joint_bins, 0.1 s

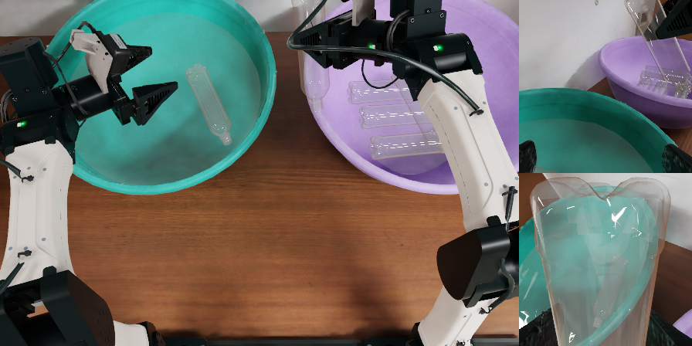R joints 10 110 111 -38 -40 1, 489 -42 328, 49 74 -46, 64 -66 -39, 49. L joints 15 93 80 -20 67 30, 427 203 326, 55 -81 -21, -82 -57 1, 77. Camera 19 34 900, 37 1 -93, -1 -100 -2

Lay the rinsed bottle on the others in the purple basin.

125 130 136 112 136 119 19 128 128 128 128 128 128 214
